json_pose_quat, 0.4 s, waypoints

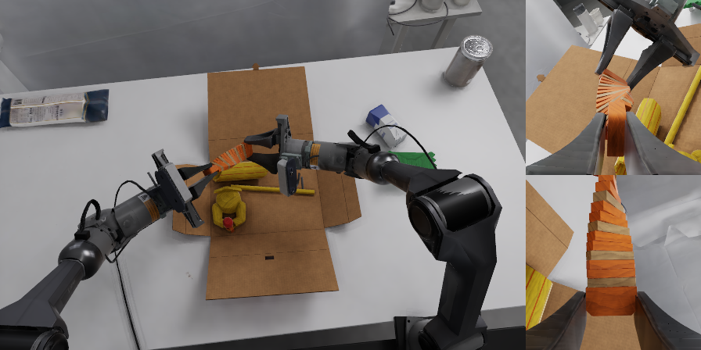R 414 -3 141, 38 89 -24, 54 0 84, 33. L 351 90 178, 56 -77 -32, -78 -36 -51, 10. Camera -2 3 875, 43 -3 -90, -12 -99 -3
{"right": {"position": [0.414, -0.003, 0.141], "rotation": [0.036, -0.347, -0.708, -0.614], "gripper": 0.033}, "left": {"position": [0.351, 0.090, 0.178], "rotation": [0.109, 0.590, -0.556, 0.575], "gripper": 0.010}}

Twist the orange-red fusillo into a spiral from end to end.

{"right": {"position": [0.414, -0.002, 0.141], "rotation": [0.037, -0.348, -0.707, -0.614], "gripper": 0.000}, "left": {"position": [0.351, 0.092, 0.174], "rotation": [0.350, 0.779, -0.238, 0.463], "gripper": 0.000}}
